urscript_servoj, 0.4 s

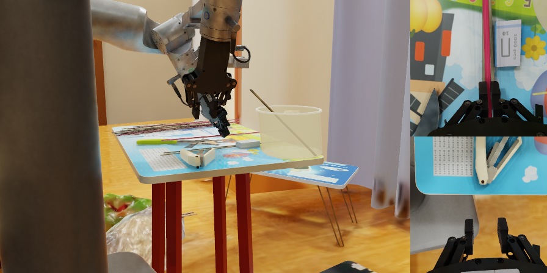R joints 4 42 -46 -114 -13 46 48, 247 -77 122, 7 42 -90, 99 -15 0, 25. L joints 2 5 27 -84 -29 47 28, 399 100 39, 49 -5 -87, -9 -100 1, 4. Camera -93 -672 205, 49 85 -19, 87 -50 -1
servoj([0.0617, 0.7394, -0.8095, -1.9849, -0.2198, 0.8008, 0.8418]) # right
rq_move(162) # right
servoj([0.0392, 0.0808, 0.4667, -1.4697, -0.5044, 0.8169, 0.4891]) # left
rq_move(241) # left

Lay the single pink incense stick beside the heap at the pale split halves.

rq_move(161) # right
servoj([0.0132, 0.0919, 0.4973, -1.4075, -0.5163, 0.7585, 0.4861]) # left
rq_move(255) # left
